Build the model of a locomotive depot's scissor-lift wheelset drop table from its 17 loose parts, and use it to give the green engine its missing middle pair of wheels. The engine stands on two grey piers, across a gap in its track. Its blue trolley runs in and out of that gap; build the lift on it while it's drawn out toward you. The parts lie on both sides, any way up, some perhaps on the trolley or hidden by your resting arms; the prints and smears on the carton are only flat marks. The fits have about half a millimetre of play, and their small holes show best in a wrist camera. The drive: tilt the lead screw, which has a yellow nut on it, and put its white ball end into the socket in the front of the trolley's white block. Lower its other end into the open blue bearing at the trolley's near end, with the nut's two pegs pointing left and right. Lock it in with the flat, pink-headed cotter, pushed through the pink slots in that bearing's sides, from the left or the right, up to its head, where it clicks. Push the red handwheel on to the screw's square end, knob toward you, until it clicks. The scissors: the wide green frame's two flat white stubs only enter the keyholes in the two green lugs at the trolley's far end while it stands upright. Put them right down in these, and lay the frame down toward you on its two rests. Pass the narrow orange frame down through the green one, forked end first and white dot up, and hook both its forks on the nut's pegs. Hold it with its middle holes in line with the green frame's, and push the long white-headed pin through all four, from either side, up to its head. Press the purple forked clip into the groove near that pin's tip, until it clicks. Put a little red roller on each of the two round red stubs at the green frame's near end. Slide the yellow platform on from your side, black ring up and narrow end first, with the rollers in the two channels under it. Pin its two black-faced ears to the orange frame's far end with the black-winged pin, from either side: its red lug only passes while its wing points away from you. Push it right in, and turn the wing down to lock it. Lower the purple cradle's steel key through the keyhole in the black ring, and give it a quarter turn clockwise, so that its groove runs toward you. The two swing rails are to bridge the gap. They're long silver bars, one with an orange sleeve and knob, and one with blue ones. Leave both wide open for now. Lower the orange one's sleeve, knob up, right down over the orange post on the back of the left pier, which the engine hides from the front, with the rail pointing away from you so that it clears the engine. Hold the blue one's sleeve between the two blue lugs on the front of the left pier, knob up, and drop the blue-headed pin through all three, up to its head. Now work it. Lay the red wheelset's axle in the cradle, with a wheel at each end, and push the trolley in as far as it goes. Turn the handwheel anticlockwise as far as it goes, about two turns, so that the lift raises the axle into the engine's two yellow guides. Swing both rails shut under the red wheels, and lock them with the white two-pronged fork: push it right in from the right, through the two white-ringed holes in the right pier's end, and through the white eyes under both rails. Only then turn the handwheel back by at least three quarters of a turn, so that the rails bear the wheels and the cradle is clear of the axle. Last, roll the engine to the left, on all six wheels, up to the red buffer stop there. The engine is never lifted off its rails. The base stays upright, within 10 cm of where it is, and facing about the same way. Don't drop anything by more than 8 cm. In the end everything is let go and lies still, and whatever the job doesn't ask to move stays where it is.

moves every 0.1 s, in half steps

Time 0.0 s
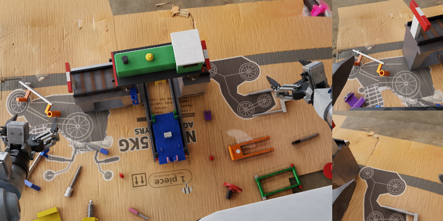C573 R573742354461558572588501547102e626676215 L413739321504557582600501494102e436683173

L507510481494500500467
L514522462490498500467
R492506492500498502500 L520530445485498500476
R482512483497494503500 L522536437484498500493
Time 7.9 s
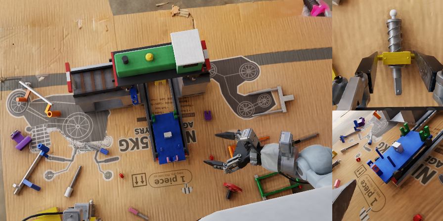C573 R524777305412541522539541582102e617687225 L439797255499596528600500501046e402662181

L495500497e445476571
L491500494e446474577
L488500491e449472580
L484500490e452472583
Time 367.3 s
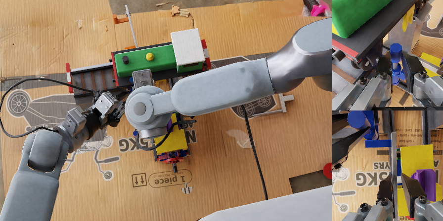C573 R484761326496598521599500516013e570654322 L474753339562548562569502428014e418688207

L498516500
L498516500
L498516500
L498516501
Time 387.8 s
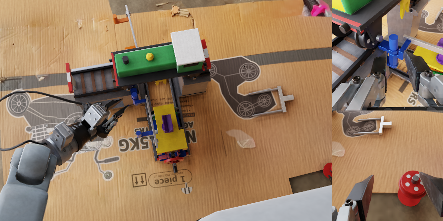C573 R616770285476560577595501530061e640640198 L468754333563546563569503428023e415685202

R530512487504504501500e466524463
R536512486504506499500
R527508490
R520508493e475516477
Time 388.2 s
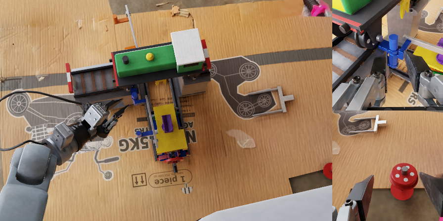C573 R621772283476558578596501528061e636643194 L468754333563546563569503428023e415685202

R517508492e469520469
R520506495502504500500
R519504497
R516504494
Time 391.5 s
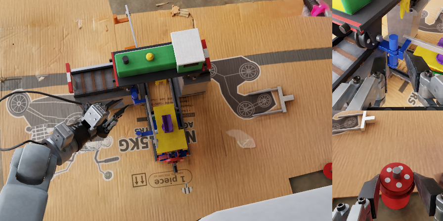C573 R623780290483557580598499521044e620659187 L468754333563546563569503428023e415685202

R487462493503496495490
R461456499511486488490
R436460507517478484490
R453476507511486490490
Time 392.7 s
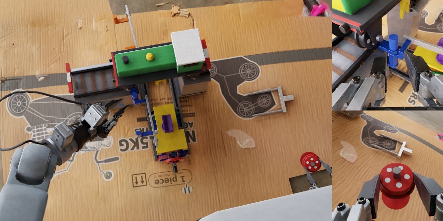C573 R596770293469544584579462549044e612661181 L468754333563546563569503428023e415685202

R455486515513486491490
R453486515513488491490e514504512
R438486515517480484490e520504517
R448490510511484490490
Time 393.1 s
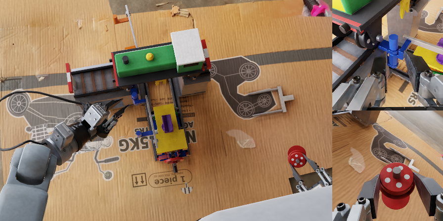C573 R586768295463539584569451553044e612662183 L468754333563546563569503428023e415685202

R451488513511484490490
R439488514517478482490e515508516
R453486515513486489490e524502520
R450488512511484490490
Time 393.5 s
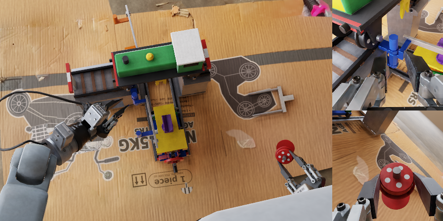C573 R577766297457536583557440556044e615663186 L468754333563546563569503428023e415685202

R437488513517478484490
R451488513513486491490
R453486515511488490490e529502526
R439486514515480481490e537502534
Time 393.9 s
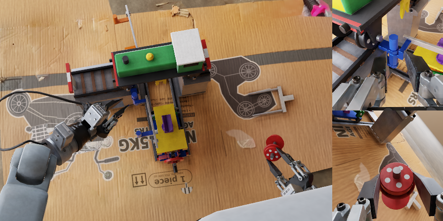C573 R567765299451534580542429556044e616665188 L468754333563546563569503428023e415685202

R446484509513482491490
R448486510513484491490
R437488511517478482490
R455486514511486490490e514506520
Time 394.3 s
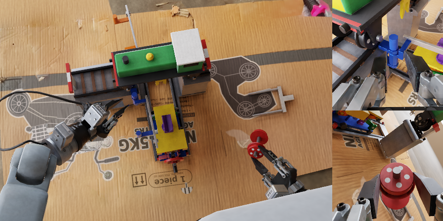C573 R556764300444532576527420554044e619667192 L468754333563546563569503428023e415685202

R453482515513486491490e516508525
R439486514517478482490
R450486512511484490490
R451484514513484491490
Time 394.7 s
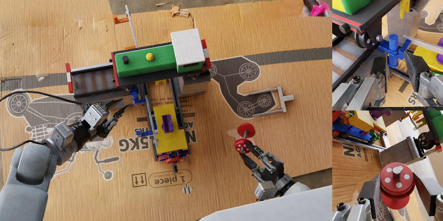C573 R547762302438532572513414549044e621669196 L468754333563546563569503428023e415685202

R439486514517478484490
R453484513511486490490
R453484513513486489490
R437488511517478482490
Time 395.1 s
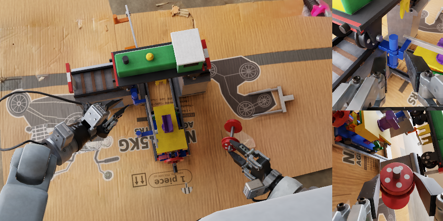C573 R537761304433533567497409542044e621671200 L468754333563546563569503428023e415685202

R421480517519474482490
R423476520519474480490
R453482513513486489490e509510529
R451480513513486491490e509512531
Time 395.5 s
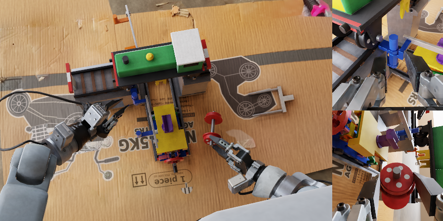C573 R525759306428535560480407530044e622675206 L468754333563546563569503428023e415685202

R437488511517478484490
R451482513513484491490
R451480514513484491490
R439488512515478481490
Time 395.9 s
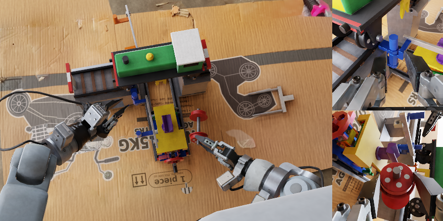C573 R515758307424538553467408518044e622678212 L468754333563546563569503428023e415685202

R425480518519476482490
R432480518518478484490
R450488510513484489490
R457494508510488494490
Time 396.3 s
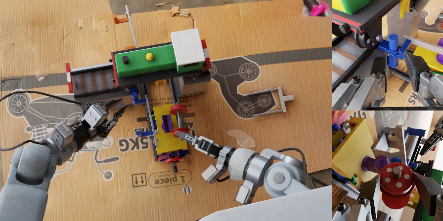C573 R504756310422541547455411503044e620683219 L468754333563546563569503428023e415685202

R464502505508490494490
R467506506508490494490e494514532
R474506504506492493490e497510528
R483504504505494495490
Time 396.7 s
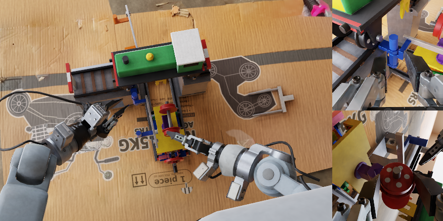C573 R498758311421543544451413496044e618685223 L468754333563546563569503428023e415685202

R489506501
R496510501
R496514501
R496512501
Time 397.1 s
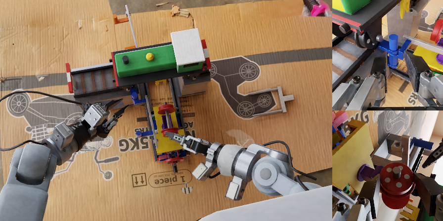C573 R498760311421543543450413495044e618686225 L468754333563546563569503428023e415685202

R496510501500498500490
R496504501
R496498501
R496498499
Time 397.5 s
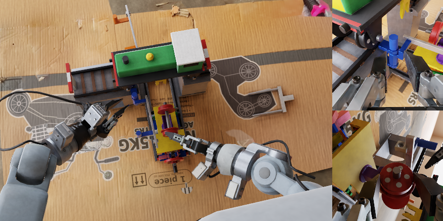C573 R497761312421543543450413495044e617687225 L468754333563546563569503428023e415685202

R496498499
R496498499
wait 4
R500504500502500499490
R500508500
R502510500
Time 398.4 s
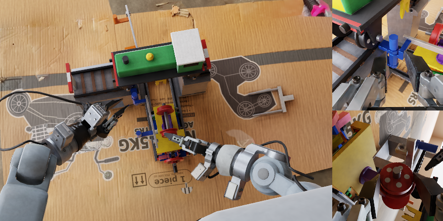C573 R497762311421543543450414494044e617687225 L468754333563546563569503428023e415685202

R501510502
R501510502
R501508502
R502508500
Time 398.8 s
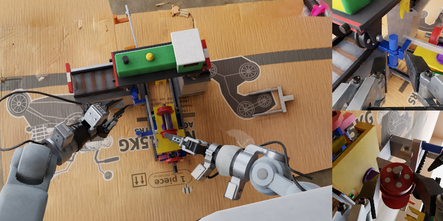C573 R497764311421543543450414494044e616688226 L468754333563546563569503428023e415685202

R502508500
R502510500
R501512502
R501512502
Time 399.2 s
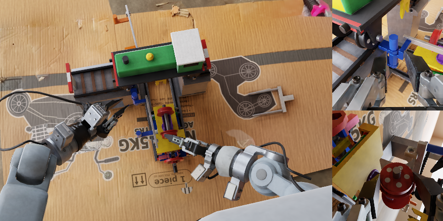C573 R497766311421543543450414494044e615688226 L468754333563546563569503428023e415685202

R501512502
R501508502
R502506500
R502506499
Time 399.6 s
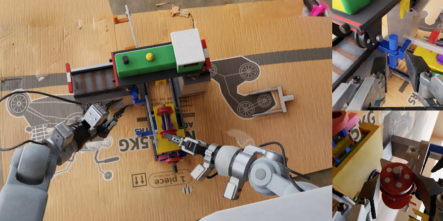C573 R497766312420542543450413493044e615688226 L468754333563546563569503428023e415685202

R502506499
R500500500
hold
hold
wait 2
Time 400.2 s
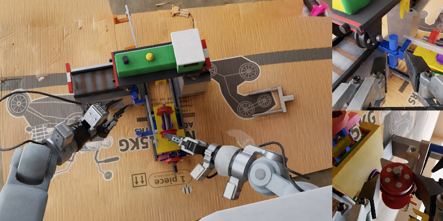C573 R497766312421543543450414494044e615688226 L468754333563546563569503428023e415685202

R500500500500500500514
R500500500500500502510
R500500500500500502508
hold
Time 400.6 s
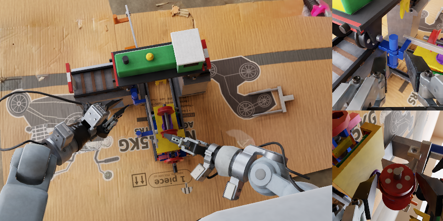C573 R497766312421543543450414494052e615688226 L468754333563546563569503428023e415685202

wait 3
R510494494
R521488489
R528486486
R523486491
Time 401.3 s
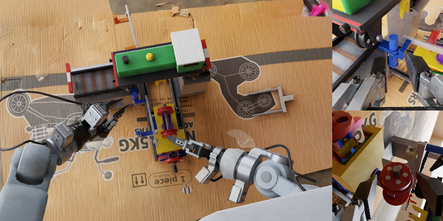C573 R500765309420543543450413494052e618686225 L468754333563546563569503428023e415685202

R518488494
R516490496
R516490496
R516490496
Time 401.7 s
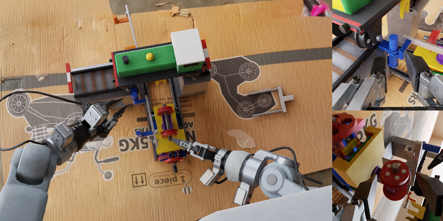C573 R503763307420543543451413494052e620684224 L468754333563546563569503428023e415685202

R515490498
R513492497
R506494500
R503496503
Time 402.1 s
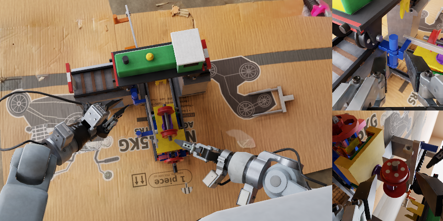C573 R504762307420543543450413494052e622682223 L468754333563546563569503428023e415685202

R503496503
R503496503
R501498502
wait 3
R510492492501498496477
R521484483500498492477
R516512471501494482484
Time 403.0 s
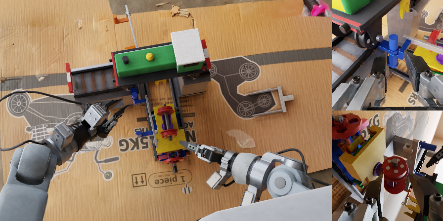C573 R507762305422546542446416493032e624680222 L468754333563546563569503428023e415685202

R503540464501492473495
R496556460497490470500
R491556461497490470500
R489554462499490471500
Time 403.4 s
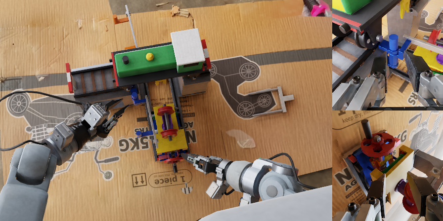C573 R509773298432563537429430490030e623681223 L468754333563546563569503428023e415685202

R488548464498492475500
R490532475498494483500
R493528480500494485500e489512512
R497530481500496485500
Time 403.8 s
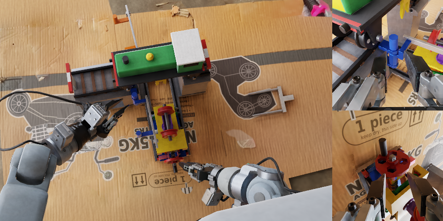C573 R508780293440572535421440487030e620684223 L468754333563546563569503428023e415685202

R494528482499496487500
R496522484499496489500
R497518487498496491500
R497516489500498494500
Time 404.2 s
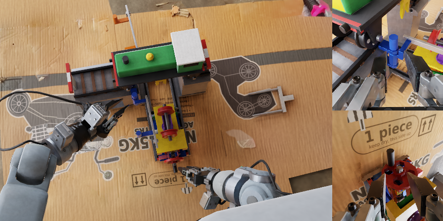C573 R507784291444576533417446486030e618686224 L468754333563546563569503428023e415685202

R496516491500498494500
R499516489498498493500
R499514489500498492500
R498512491500498494500
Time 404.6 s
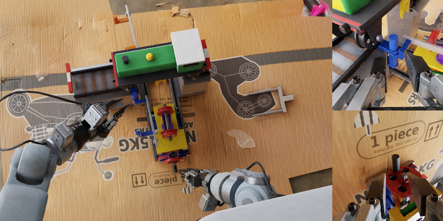C573 R508787289448579532415450485030e617687224 L468754333563546563569503428023e415685202

R496506493
R499504498
R497504497
R497502497
R499502498
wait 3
R489514501
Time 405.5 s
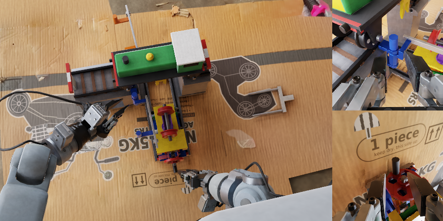C573 R507788289448580532414451485030e616687224 L468754333563546563569503428023e415685202

R482524506
R483524508
R489520510
R492516508
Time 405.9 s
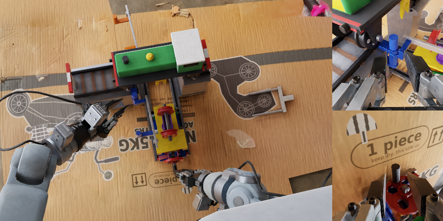C573 R504792290448580531414450485030e612690225 L468754333563546563569503428023e415685202

R492512508
R492512506
R495508505
R495508505
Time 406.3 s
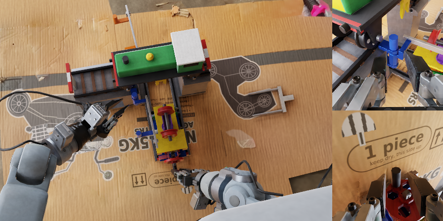C573 R502794290448580531414451485030e610691226 L468754333563546563569503428023e415685202

R494508507
R494508507
R499504504502500500470
R500500502502500500470
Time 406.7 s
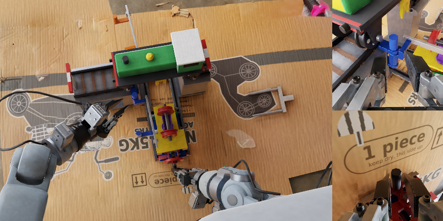C573 R501795291448579532415450485015e609692227 L468754333563546563569503428023e415685202

R500500502500500500481
R501500502500500500489
R501500502500500500489
R501500502500500500489
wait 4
R499500512
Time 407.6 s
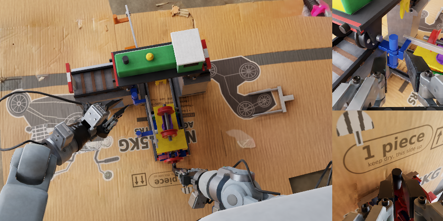C573 R501795291448580531415450485012e609692227 L468754333563546563569503428023e415685202

R497500522
R494498542
R493496562
R493496577
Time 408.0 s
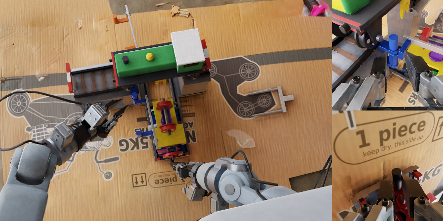C573 R499796297448580530415450484012e606694231 L468754333563546563569503428023e415685202

R493496579
R492496581
R492496581
R492496581
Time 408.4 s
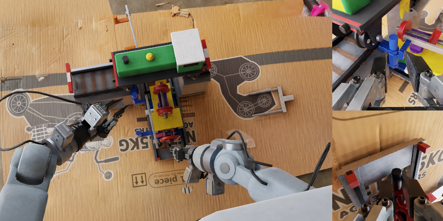C573 R497796310448580530415450484012e602697238 L468754333563546563569503428023e415685202

R492496581e482508553
R493496579e484506554
R495494571
R495494552
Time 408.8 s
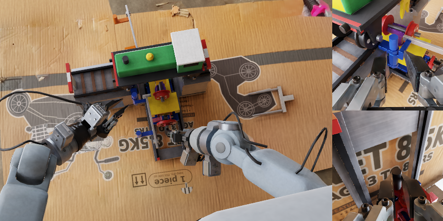C573 R496796321448580530415450484012e599698247 L468754333563546563569503428023e415685202

R495494544
R496494542
R498494543
R499494531
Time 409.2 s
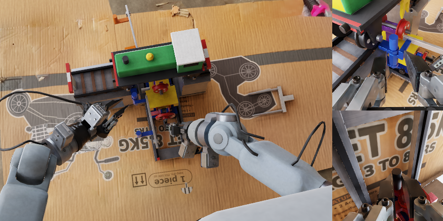C573 R495796326448580530415450484012e597699250 L468754333563546563569503428023e415685202

R499494527
R499492527
R499492529
R499492529
